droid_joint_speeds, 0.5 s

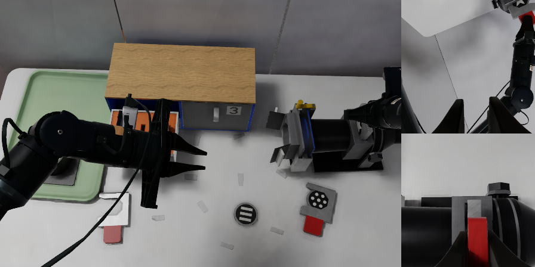R joints -13 96 -72 10 40 -21, 425 -363 192, 50 3 -87, 7 -100 0, 11. L joints -28 79 -72 -54 59 -84, 231 7 362, 9 -85 -52, 93 -12 34, 17. Camera -17 -7 956, 44 1 -90, 3 -100 0

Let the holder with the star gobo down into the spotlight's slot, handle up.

[0.00, 0.03, 0.07, 0.02, -0.09, -0.03, 1.00, 0.00, 0.00, 0.00, 0.00, 0.00, 0.00, 0.82]
